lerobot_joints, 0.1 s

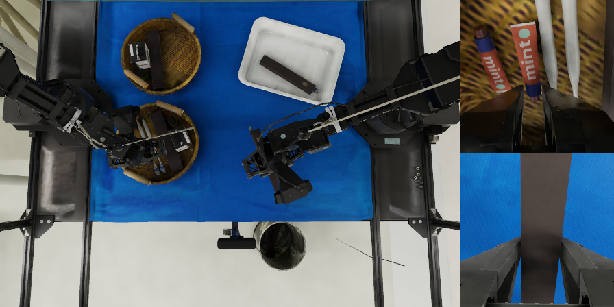R joints 19 12 11 11 67 -98, -164 -100 103, -16 -5 -99, -38 92 2, 27. L joints -32 -5 51 0 43 -137, -136 257 28, -1 -2 -100, 25 -97 2, 13. Camera -235 11 958, 12 -1 -99, 0 -100 1
{"right_j1.pos": 19.4, "right_j2.pos": 11.9, "right_j3.pos": 11.0, "right_j4.pos": 11.4, "right_j5.pos": 66.9, "right_j6.pos": -97.9, "right_grip.pos": 38, "left_j1.pos": -32.5, "left_j2.pos": -5.1, "left_j3.pos": 50.7, "left_j4.pos": 0.2, "left_j5.pos": 43.1, "left_j6.pos": -137.3, "left_grip.pos": 19}

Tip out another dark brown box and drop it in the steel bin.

{"right_j1.pos": 17.2, "right_j2.pos": 16.3, "right_j3.pos": 7.7, "right_j4.pos": 15.7, "right_j5.pos": 69.4, "right_j6.pos": -109.2, "right_grip.pos": 1, "left_j1.pos": -32.5, "left_j2.pos": -5.0, "left_j3.pos": 50.6, "left_j4.pos": 0.1, "left_j5.pos": 44.7, "left_j6.pos": -137.7, "left_grip.pos": 38}
